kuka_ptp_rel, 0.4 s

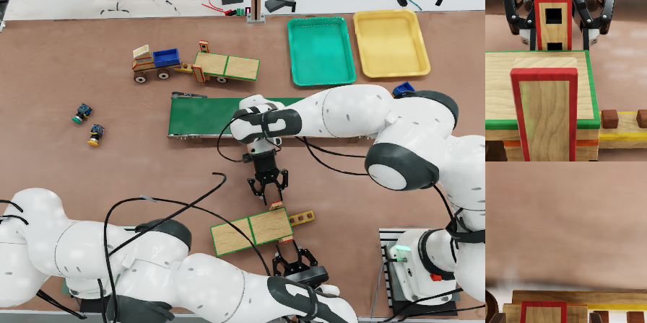R joints 48 51 6 -90 29 89 23, 161 -58 45, -84 -22 -50, 28 -96 -5, 54. L joints -93 67 -24 -64 64 76 -144, 10 -96 46, 84 27 -48, 28 -96 -5, 53. Camera -22 4 1024, 31 4 -95, 1 -100 -4

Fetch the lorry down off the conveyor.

R: PTP_REL {A1 -0.85, A2 -0.36, A3 -0.43, A4 2.87, A5 -0.68, A6 -3.23, A7 0.65}
L: PTP_REL {A1 -1.69, A2 1.09, A3 -0.25, A4 3.35, A5 -0.23, A6 -1.84, A7 1.04}
